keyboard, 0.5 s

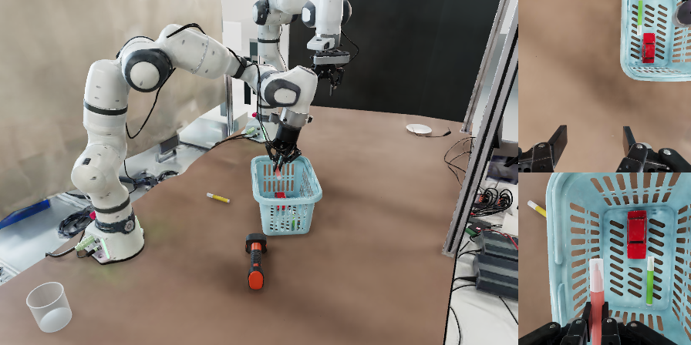R 65 629 1116, -24 97 -4, 97 24 9, 14. L 243 435 1351, 0 100 0, -100 0 -8, 63. Camera 857, 0 50 86, 100 0 0

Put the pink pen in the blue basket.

R> d3 s3 e1 x14 L> x1
